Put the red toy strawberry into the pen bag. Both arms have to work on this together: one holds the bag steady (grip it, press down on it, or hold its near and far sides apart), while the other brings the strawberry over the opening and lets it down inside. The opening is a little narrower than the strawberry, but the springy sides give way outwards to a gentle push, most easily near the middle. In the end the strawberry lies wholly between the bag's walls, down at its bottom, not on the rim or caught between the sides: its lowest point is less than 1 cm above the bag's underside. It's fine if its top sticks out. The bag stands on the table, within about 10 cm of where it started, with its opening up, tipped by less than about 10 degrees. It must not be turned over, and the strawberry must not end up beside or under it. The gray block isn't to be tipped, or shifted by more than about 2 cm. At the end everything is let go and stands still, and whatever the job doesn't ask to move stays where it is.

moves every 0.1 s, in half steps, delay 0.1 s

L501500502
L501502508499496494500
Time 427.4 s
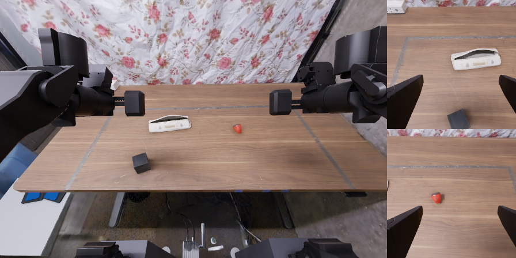C547 R570570341499566575600499503087 L445567339499566575600502500085

L504506514497494488500
L505510522497490482500
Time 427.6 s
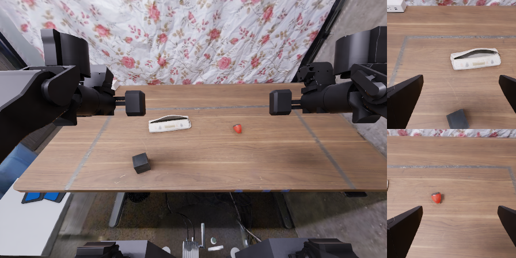C547 R570570341499566575600499503087 L446568341500567574600498502085

L507512527497486477500
L508516534495482474500
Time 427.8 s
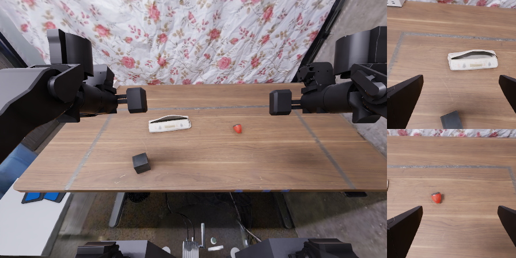C547 R570570341499566575600499503087 L446569343501568573599491507085

L510518539494480470500
L513524545492478466500
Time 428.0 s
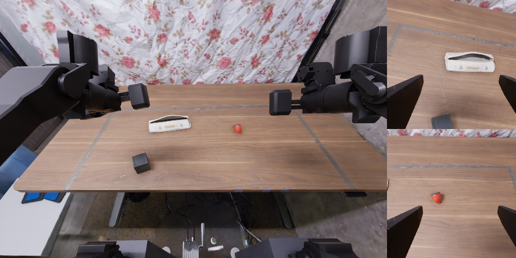C547 R570570341499566575600499503087 L447572347502570572597482514085

L513530546490476463500
L512534549490472461500
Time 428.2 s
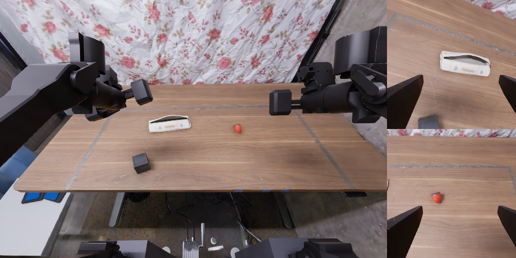C547 R570570341499566575600499503087 L448575352505572570593471524085

L514536553489470459500
L515540555488468457500
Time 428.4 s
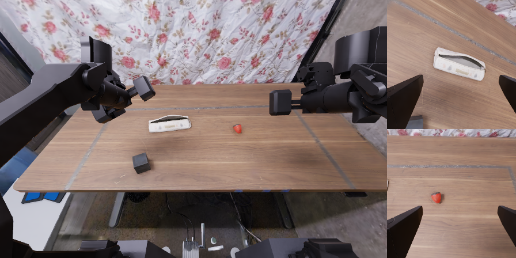C547 R570570341499566575600499503087 L449579357507574567585460535085

L517544554486468458500
L516548552484466459500
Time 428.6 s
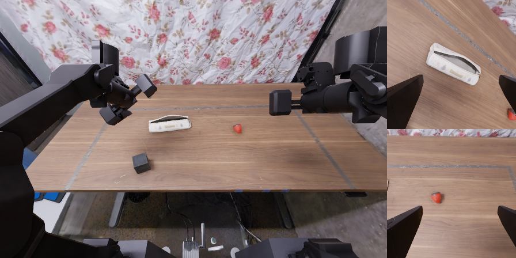C547 R570570341499566575600499503087 L451584362510576564573450547085

L515552550484466457500
L516556548484466459500
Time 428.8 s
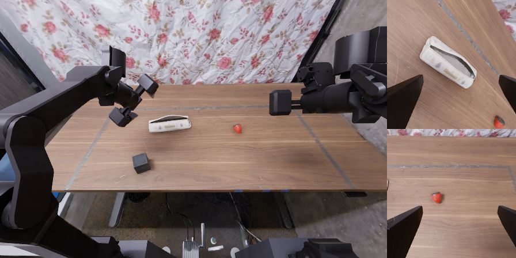C547 R570570341499566575600499503087 L453589367513578561559444558085

L518556547483466461500
L516556543482466464500
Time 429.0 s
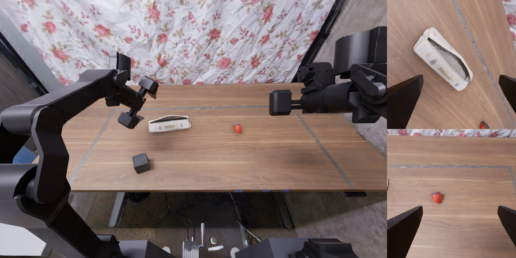C547 R570570341499566575600499503087 L454596371516580558544441568085

L513554540484466463500
L511554536484468468500
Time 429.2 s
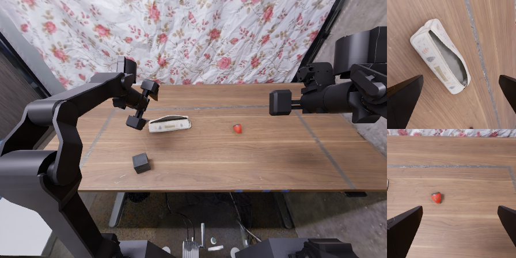C547 R570570341499566575600499503087 L456602375519581555528442576085

L514552533483470470500
L512548528484472474500
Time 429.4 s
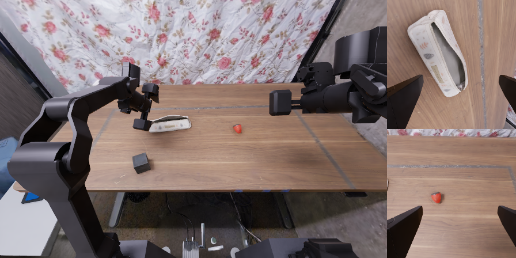C547 R570570341499566575600499503087 L457607378521582553513444582085

L510542524488474477500
L508538518489478481500
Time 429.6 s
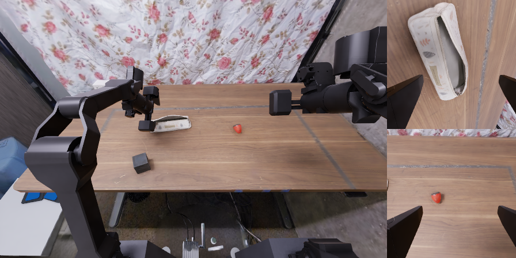C547 R570570341499566575600499503087 L458612380522583550501448585085

L507528517491484484500
L505520511493488488500
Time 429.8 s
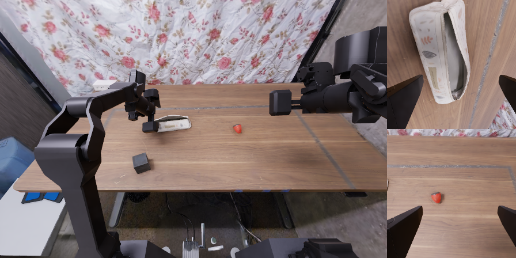C547 R570570341499566575600499503087 L459616381524584549493451587085

L503510507497492493500
L502504504
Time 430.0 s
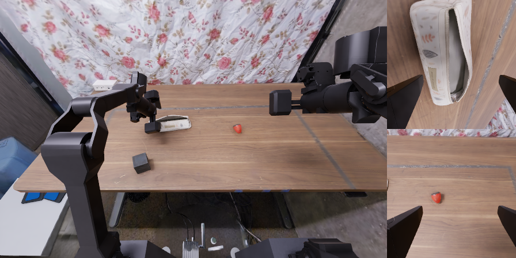C547 R570570341499566575600499503087 L459617382525584548489453588085

hold
hold
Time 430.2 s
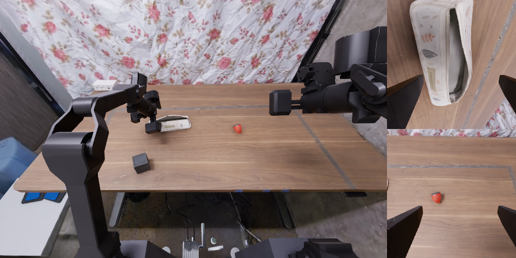C547 R570570341499566575600499503087 L459617382525584549488453587085

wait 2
R499506507
R491522525496496500500
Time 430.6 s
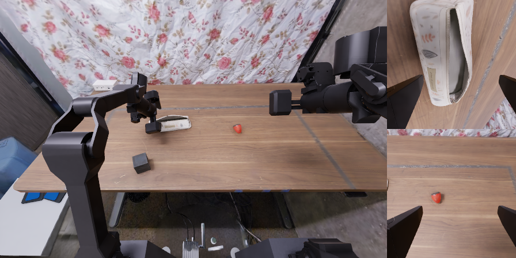C547 R570570341499566575600499503087 L459617382525584549488453587085

R483544551488492498500
R472568571484490498500
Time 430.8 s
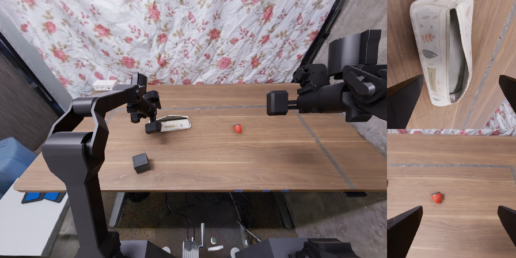C547 R569575345497569572600498506087 L459617382525584549488453587085

R464590583481486497500
R458610585478486499500
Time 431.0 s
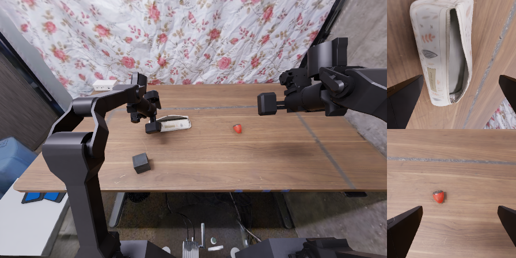C547 R565584353495574567599498510087 L459617382525584549488453587085

R456624580477484497500
R454632570479484496500
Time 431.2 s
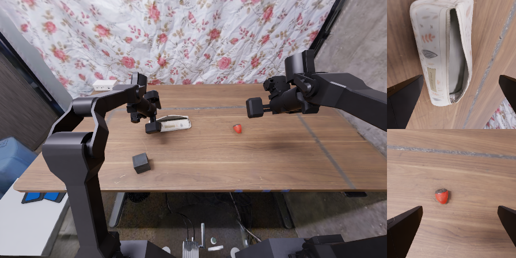C547 R561596361492579561599499515087 L459617382525584549488453587085

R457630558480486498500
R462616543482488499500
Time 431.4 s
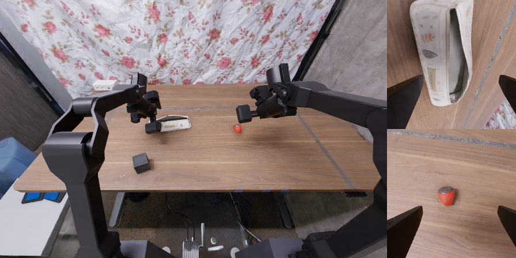C547 R557610367490584554598499521087 L459617382525584549488453587085

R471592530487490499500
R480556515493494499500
